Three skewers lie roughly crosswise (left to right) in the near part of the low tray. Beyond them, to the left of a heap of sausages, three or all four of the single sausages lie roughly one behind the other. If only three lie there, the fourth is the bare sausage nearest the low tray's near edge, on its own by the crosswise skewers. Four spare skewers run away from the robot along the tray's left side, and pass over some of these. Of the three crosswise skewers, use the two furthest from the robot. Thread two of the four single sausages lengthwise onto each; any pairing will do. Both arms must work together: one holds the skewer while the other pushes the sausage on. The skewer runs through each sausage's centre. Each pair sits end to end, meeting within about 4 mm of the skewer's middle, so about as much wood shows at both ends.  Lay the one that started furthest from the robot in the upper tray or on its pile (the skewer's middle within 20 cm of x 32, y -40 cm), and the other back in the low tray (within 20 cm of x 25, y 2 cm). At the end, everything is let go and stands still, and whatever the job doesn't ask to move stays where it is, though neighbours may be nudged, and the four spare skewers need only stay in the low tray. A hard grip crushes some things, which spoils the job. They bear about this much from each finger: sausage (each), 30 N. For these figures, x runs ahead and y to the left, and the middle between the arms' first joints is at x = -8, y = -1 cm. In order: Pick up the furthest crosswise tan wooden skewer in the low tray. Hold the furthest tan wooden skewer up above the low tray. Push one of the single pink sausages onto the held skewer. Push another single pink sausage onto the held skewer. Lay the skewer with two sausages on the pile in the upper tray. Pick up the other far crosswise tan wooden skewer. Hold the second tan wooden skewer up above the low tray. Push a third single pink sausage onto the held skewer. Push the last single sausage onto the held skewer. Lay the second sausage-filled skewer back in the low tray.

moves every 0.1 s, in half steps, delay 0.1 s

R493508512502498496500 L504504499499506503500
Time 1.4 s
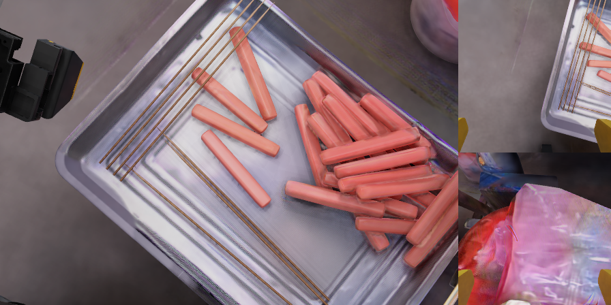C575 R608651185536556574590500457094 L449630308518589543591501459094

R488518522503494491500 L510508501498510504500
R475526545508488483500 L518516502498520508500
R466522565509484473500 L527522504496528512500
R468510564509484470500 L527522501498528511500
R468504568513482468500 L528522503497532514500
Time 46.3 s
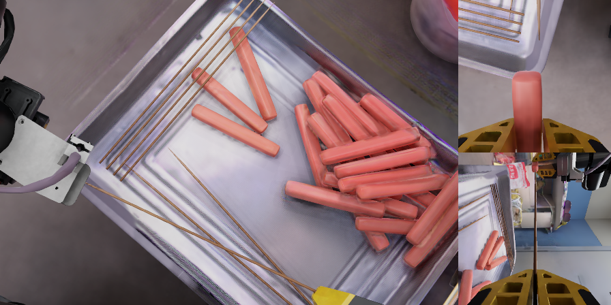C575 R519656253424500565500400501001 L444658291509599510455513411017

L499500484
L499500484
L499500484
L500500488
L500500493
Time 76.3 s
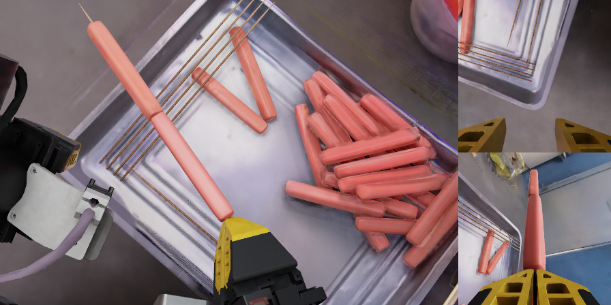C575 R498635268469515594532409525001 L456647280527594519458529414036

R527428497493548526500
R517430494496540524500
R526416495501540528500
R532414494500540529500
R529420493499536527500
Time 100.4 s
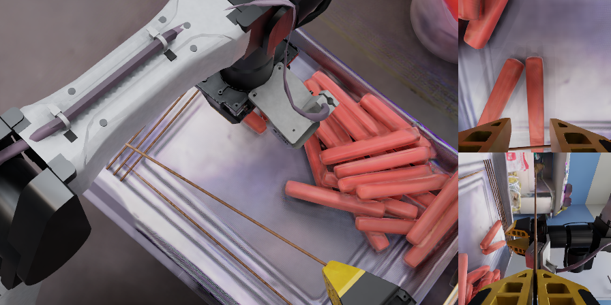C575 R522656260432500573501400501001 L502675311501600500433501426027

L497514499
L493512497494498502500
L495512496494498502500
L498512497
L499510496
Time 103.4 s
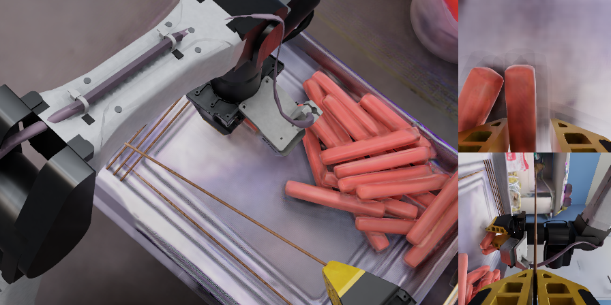C575 R522656260432500573501400501001 L499688311500600496435497424027

L499500503503500501494
L499498503503500501494
L498498501503500501494
L498496501503500501494
L498496501503500501495
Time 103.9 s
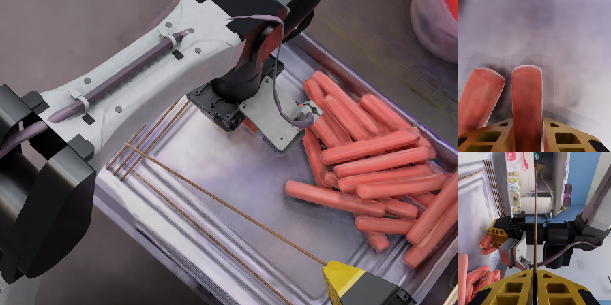C575 R522656260432500573501400501001 L499688311501600496435497424017

L498496501
L498498501
L498498501501500502507
hold
hold
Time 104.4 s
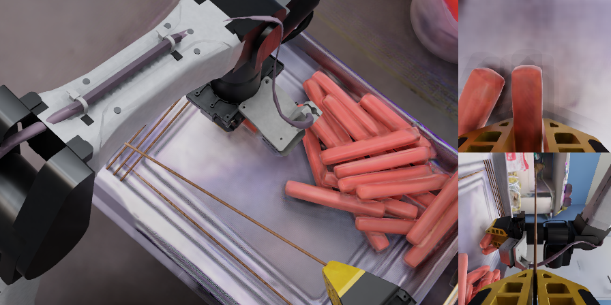C575 R522656260432500573501400501001 L499688311501600497435498424017

hold
hold
hold
L502498503
L502498503
L502498503
L502498503
L502498503
L502498503
L502498503
L502498503
L502498503
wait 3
L503500498
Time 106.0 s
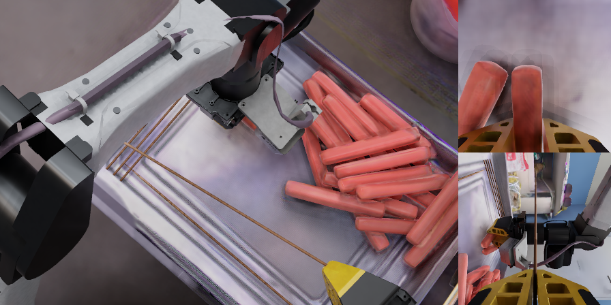C575 R522656260432500573501400501001 L499688312500600499435499424017

L502502496
L502502496
L502502496
L502502496
L502502496
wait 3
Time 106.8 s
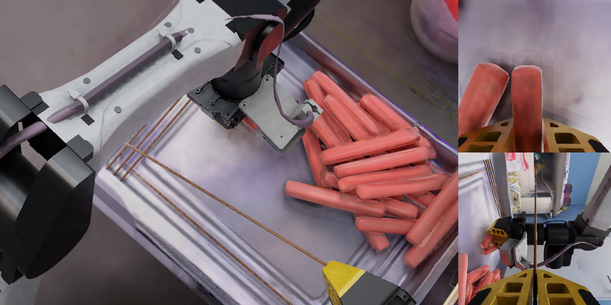C575 R522656260432500573501400501001 L499688312500600498435498424017

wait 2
L501500494499504498500
L505500490497508495500
L509500480494512494500
L511502473493518493500
L514502467492522491500
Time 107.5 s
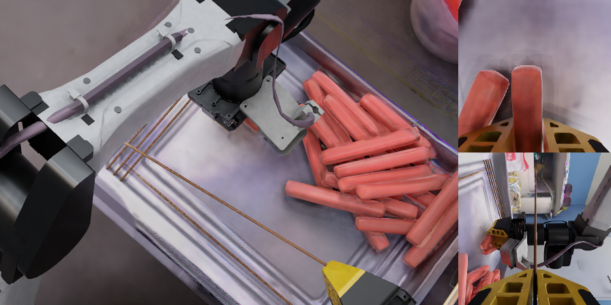C575 R522656260432500573501400501001 L501688311503600495433498426017

L515502461492524491500
L518502457491520494500
L523500454490518492500
L523498459492514491500
L517500467494508494500
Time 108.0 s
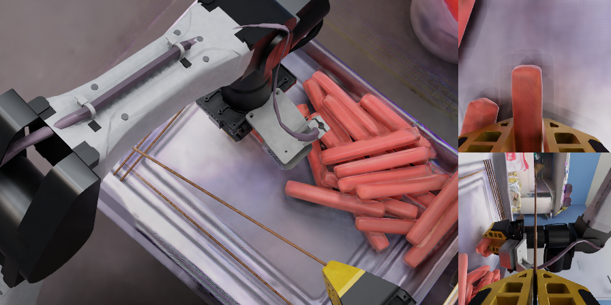C575 R522656260432500573501400501001 L504688307506599491427498432017

L506500477496506498500
L502500482
L500492486
L500482488
L501462487
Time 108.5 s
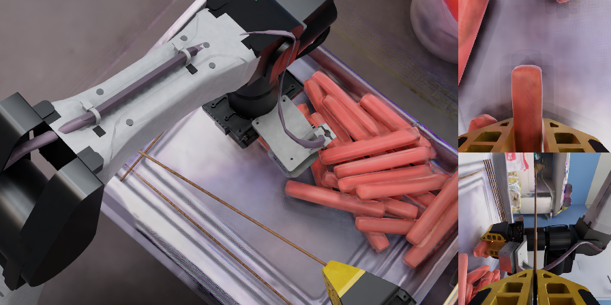C575 R522656260432500573501400501001 L505688304506599489425497434017

L507442493
L513440498505502492500
L514450500505502492500
L509466496504502495500
L509474499506502494500
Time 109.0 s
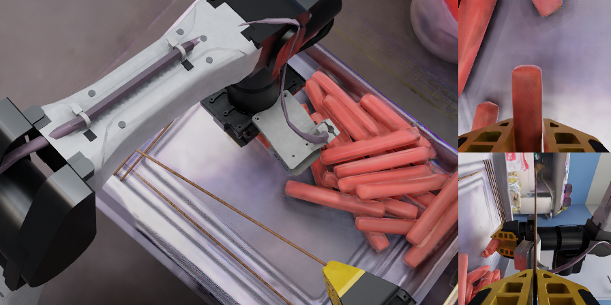C575 R522656260432500573501400501001 L505681303505599487425496434017

L507482496504502495500
L505484497
L505484497
L505484497
L505484497
L503484498
L503486501
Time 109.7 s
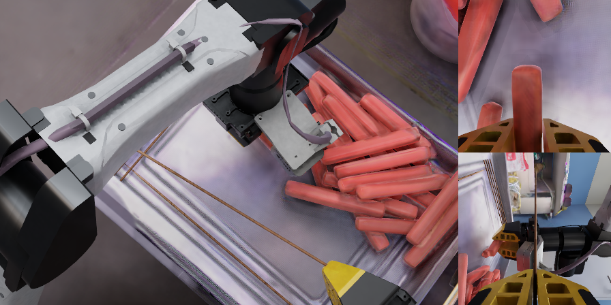C575 R522656260432500573501400501001 L506680303506599488425496434017

L501488502
L500494500
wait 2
L500490500
L500478500
L497458502
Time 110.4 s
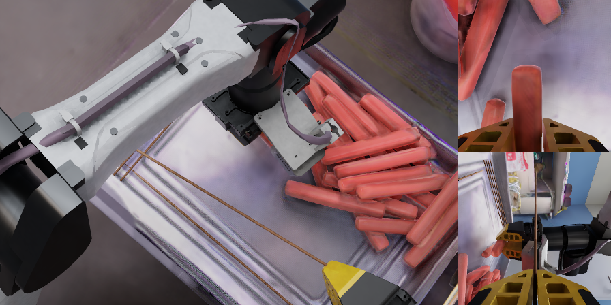C575 R522656260432500573501400501001 L506678303507599489425498434017

L492446505
L469450511503496498500
L447458518505492497500
L422472522506486498500
L404488522503484501500
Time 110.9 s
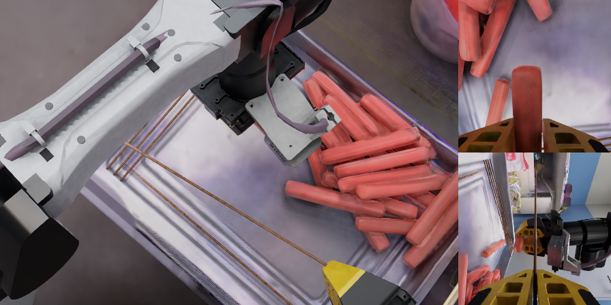C575 R522656260432500573501400501001 L503666304511599492426503433017

L403502520502484503500
L407508522502486503500
L406510521502486503500
L404508522504486502500
L403508520504486502500
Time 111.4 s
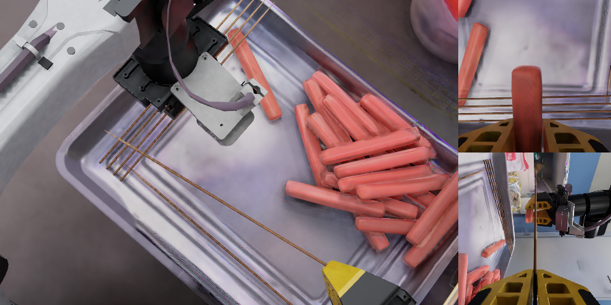C575 R522656260432500573501400501001 L485662308514599497435507424017

L403508520504486502500
L405508519502486503500
L404508510501488502500
L406508502499490503500
L411506496499492503500
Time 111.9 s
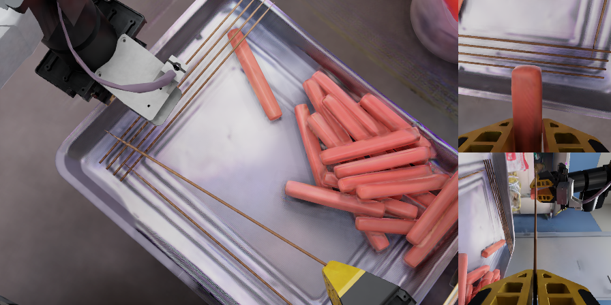C575 R522656260432500573501400501001 L464659312516599505446513417017

L443510494
L455512482494500502500
L459516474492502503500
L456514473492500503500
L461512473492500503500
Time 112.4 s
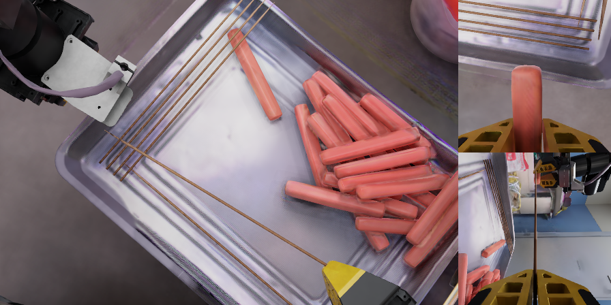C575 R522656260432500573501400501001 L456657310517598509448516416017

L466514477491500501500
L476518482489502502500
L485520481489502502500
L490522478489500502500
L490520473489500502500
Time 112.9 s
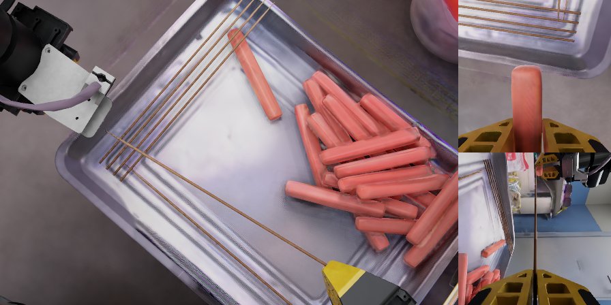C575 R522656260432500573501400501001 L452656308517598509448517416017

L491518475489500502500
L496520479489500502500
L501522483491500504500
L497522485489498502500
L497522488491498504500
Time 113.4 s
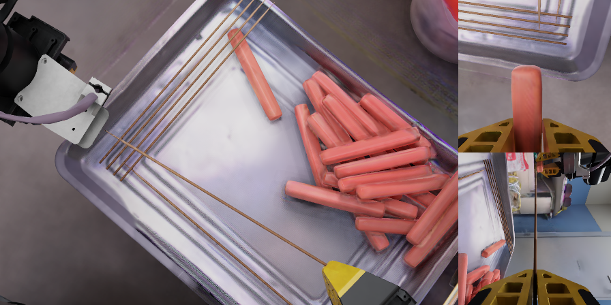C575 R522656260432500573501400501001 L452656305517598509448517416017

L496522491491498504500
L496522491491498504500
L496522491491498504500
L496522491491498504500
L496518493492498503500
L496512498494500502500
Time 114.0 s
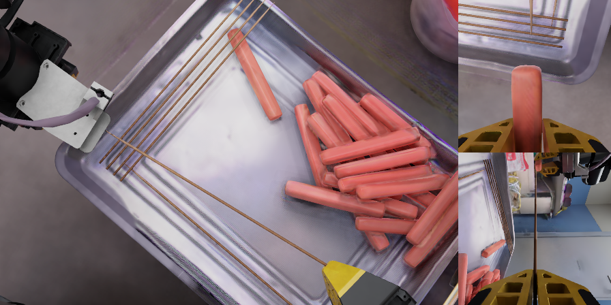C575 R522656260432500573501400501001 L452657304517598507448515416017

L497510499
L498508501
L498508501
L498506501
L498504501
hold
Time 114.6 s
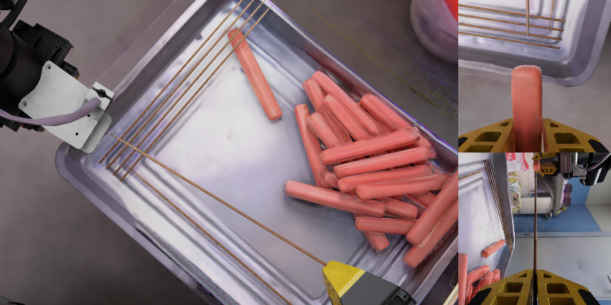C575 R522656260432500573501400501001 L451658304516599505448513415017

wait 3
L503500498
L507500496
L510500493
L515500490
L512500492
L512498492
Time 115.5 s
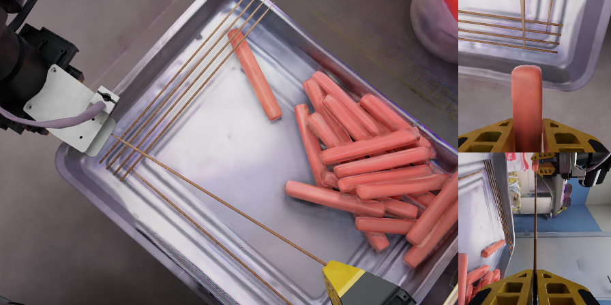C575 R522656260432500573501400501001 L453659303516599504447512416017

L513494491
L513492494
L513492494504496499500
L512490492506496501500
L510490493504496499500
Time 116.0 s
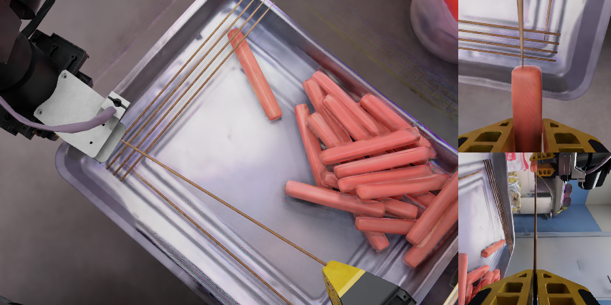C575 R522656260432500573501400501001 L455660301515599502447510416017

L513490491505498497500
L520490490506498494500
L518490488504500495500
L500500500500500500500
L500500500500500500500
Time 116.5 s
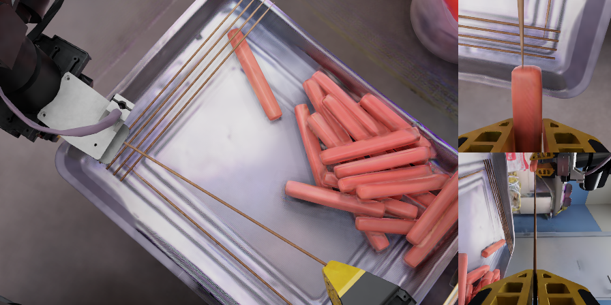C575 R522656260432500573501400501001 L454660301512599504448509415017

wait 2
L499500503
L498500504
L494500506
L491500508
L489498509
L491496508
L494496506
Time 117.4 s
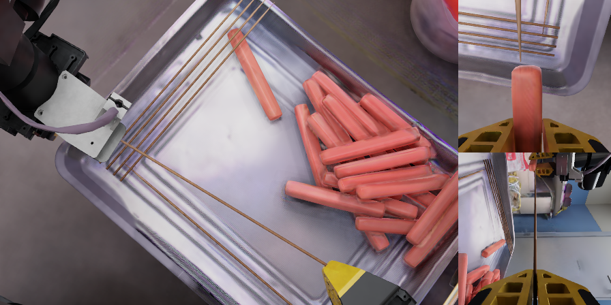C575 R522656260432500573501400501001 L453660302512599503448509415017

L496494505
L499494506
L499494506
L499494506
L501494504
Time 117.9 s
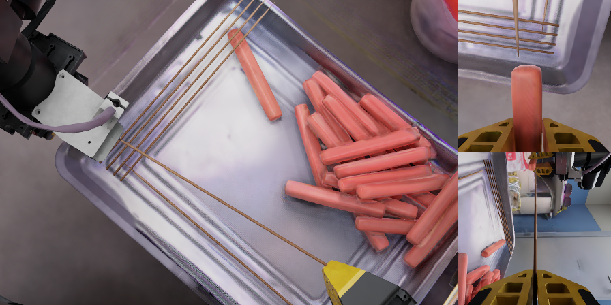C575 R522656260432500573501400501001 L453660302511599503447509415017

L502494503
L502494503
L502494503
L502494503
L502494503
L499496503
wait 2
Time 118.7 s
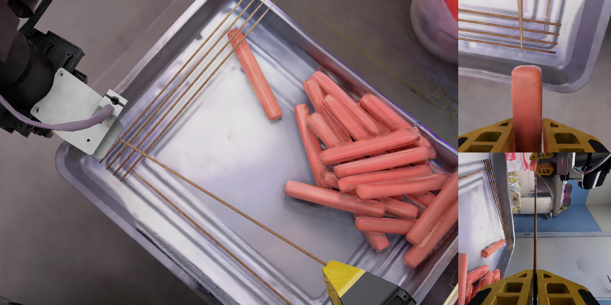C575 R522656260432500573501400501001 L453660303512599504448510415017

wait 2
L501496502
L499496503
L499494503
L499494503
L499494503
L499496503
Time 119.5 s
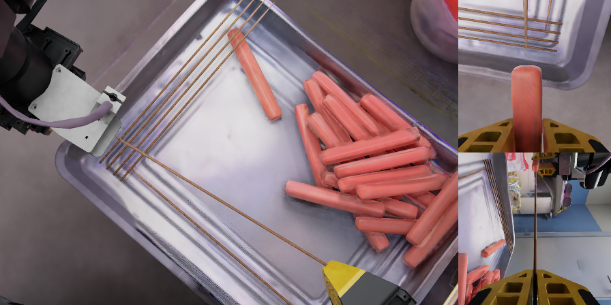C575 R522656260432500573501400501001 L453658303512599504448510415017

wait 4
L502502499
L505502497
L510502493
L515504490
L513504491
L517504489
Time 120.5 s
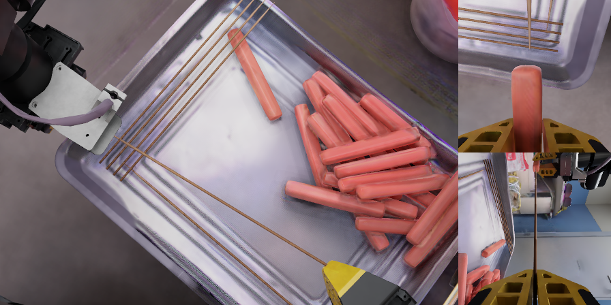C575 R522656260432500573501400501001 L453658303512599504448510415017

L517504486
L515504486
L515504486
L513504484
L512504485
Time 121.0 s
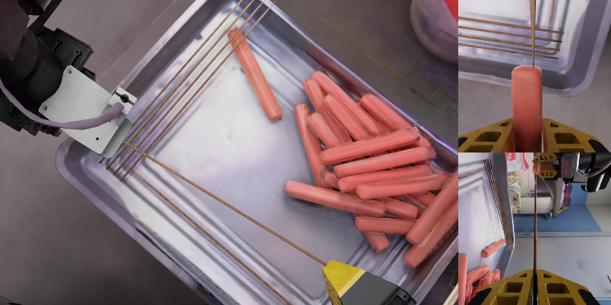C575 R522656260432500573501400501001 L456658302513599503448510415017

L507504486
L504504488
L504504488
L504504488
L504504488
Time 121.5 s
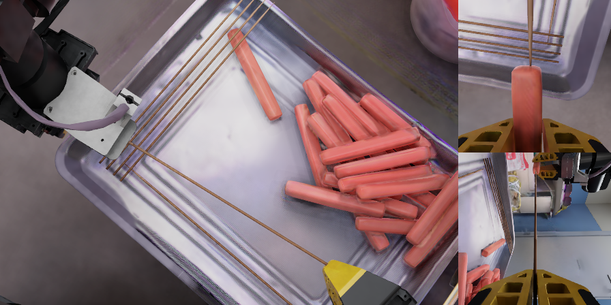C575 R522656260432500573501400501001 L457658302513599503448509415017

L500504488
L498502494
hold
hold
hold
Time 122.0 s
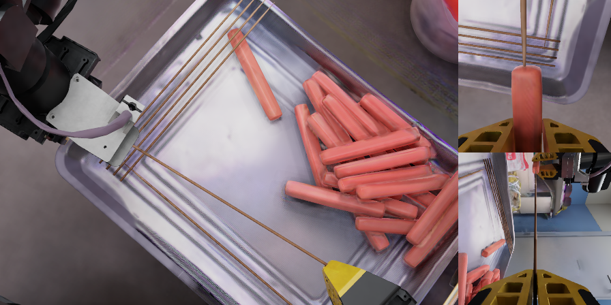C575 R522656260432500573501400501001 L457658300512599503448509415017

hold
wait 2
L503500498
L508500495
L520500487
L528500481
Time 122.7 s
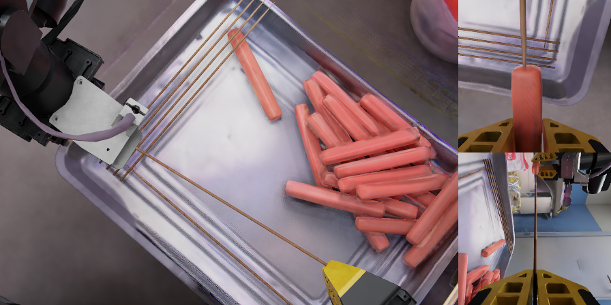C575 R522656260432500573501400501001 L458658299512599503447509415017

L542500473
L551500469
L561500462
L569500455497494499500
L589500439492494491500
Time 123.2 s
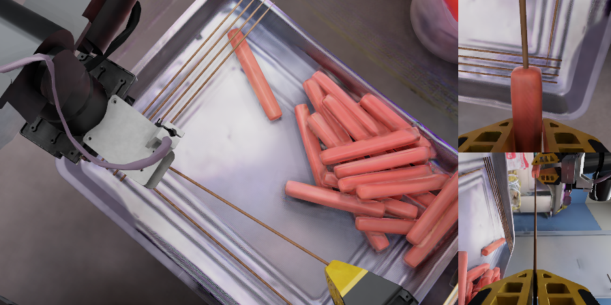C575 R522656260432500574501400501001 L468658294508599507444510417017

L585500444492492491500
R496500498 L599498436487494487500
R493500497 L602498436486496485500
R492500498 L583498451485498484500
R493500497 L581494457485500484500
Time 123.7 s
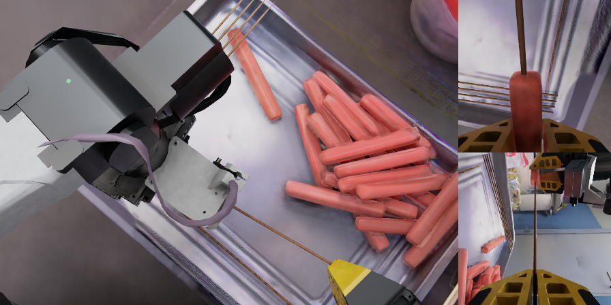C575 R523656260433500574501400501001 L479659286504599511448511416017

L575494461486500485500
L574494464487500487500
L560494471488500489500
L553494475489500490500
L548494478490500492500
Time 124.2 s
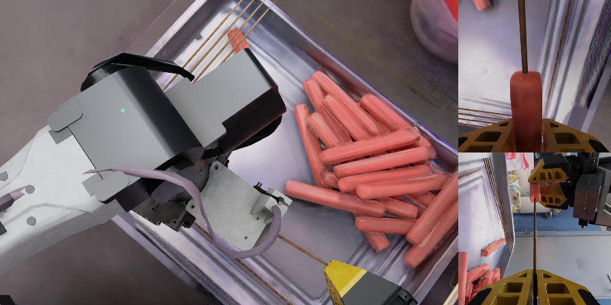C575 R522656260432500573501400501001 L488659281507599508448511416017

L545494481492500491500
L541496483492500491500
L540496484493500493500
L537496488493500493500
L537496488493500493500
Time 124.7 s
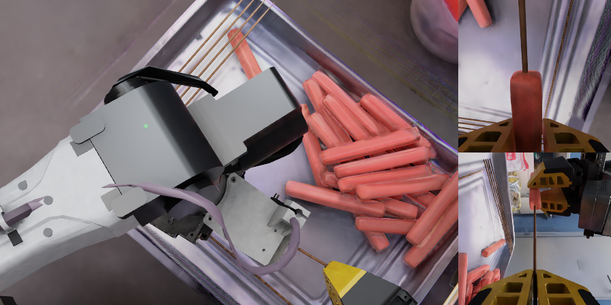C575 R522656260432500573501400501001 L492659278508599508448511415017

L535496487493500493500
L532496491494502494500
L531496492492502495500
L527498494492502495500
L523498495492502495500
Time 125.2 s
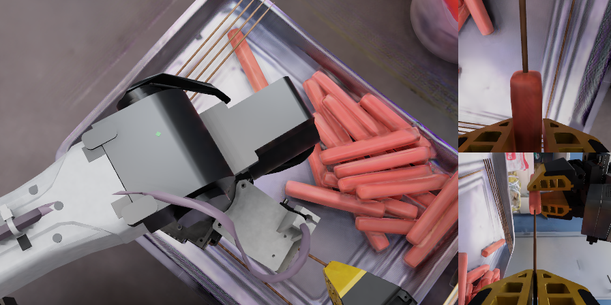C575 R522656260432500573501400501001 L494658277509599508448511415017

L522498493492502495500
L523498495492502495500
L517498494492500495500
L515498493494500494500
L510498493495500496500
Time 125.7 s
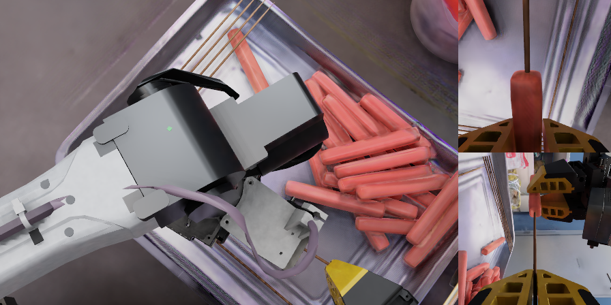C575 R522656260433500574501400501001 L495659277509599507448510415017

L508498495495500496500
L508498495
L506498494
L504498495
L503498498
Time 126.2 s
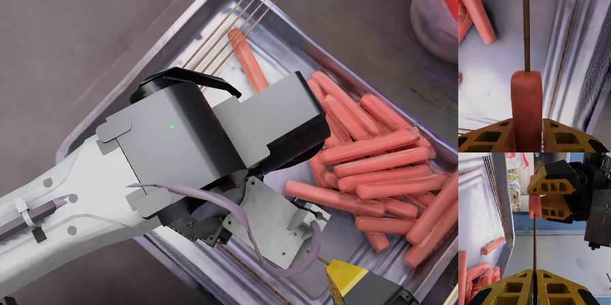C575 R522656260433500574501400500001 L496658276510599505448509415017

hold
hold
hold
L498500504
L498500504
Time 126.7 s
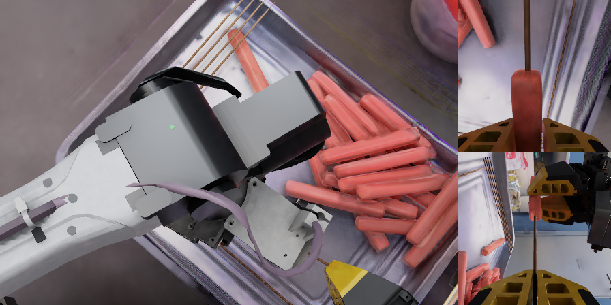C575 R522656260432500574501400500001 L497658275511599503448509415017

L498500504
L498500504
L498500504
L498500504
L498500504
L498500504
L498500504
L498500504
L496500505503500501520
L496500505503500501520
L492500503502500503510
R505502504 L491500501
R505502504 L491500501
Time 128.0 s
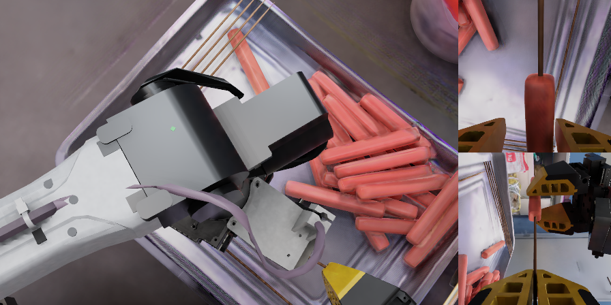C575 R521656259431500572501400500001 L498658276512599504448510415036

R505502504 L492500503
R505502504 L494492502503500501500
R503502505 L495482503506500498500
R502500503 L499460506511500495500
L500438507515500490500
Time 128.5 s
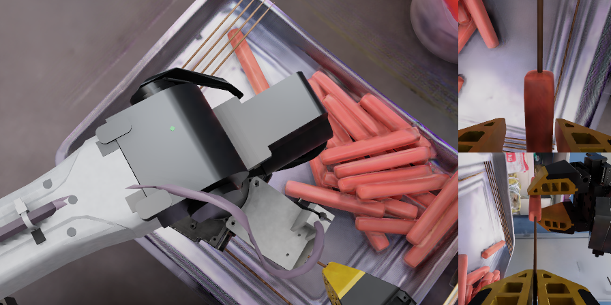C575 R522656259431500572501400500001 L497657276512599505448511415036

L507434529514500489500
L511440550512500490500
L517464570508502495495
L520496585504502502495
L519514581500504507500
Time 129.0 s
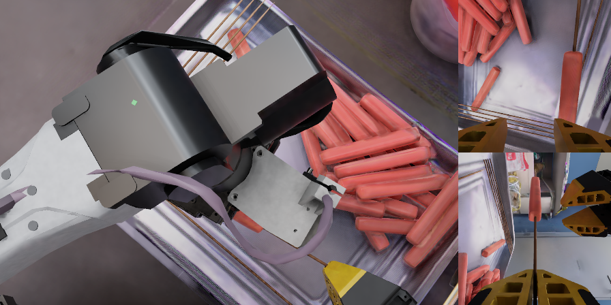C575 R522656260432500573501400501001 L500645283519597513449521416033

L519528576497514509500
L517536575497524509500
L514534558495524508500
L513548549492532510500
L516554547490538511500
